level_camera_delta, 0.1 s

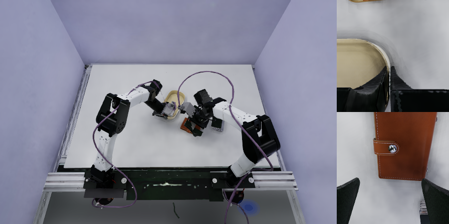R 161 900 428, -34 93 9, 44 8 89, 85. L -2 930 507, 67 70 -25, -45 12 -88, 3. Camera 953, 1 86 50, 100 -1 0

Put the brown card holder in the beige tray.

R492489520511502503501 L499503498498500502497
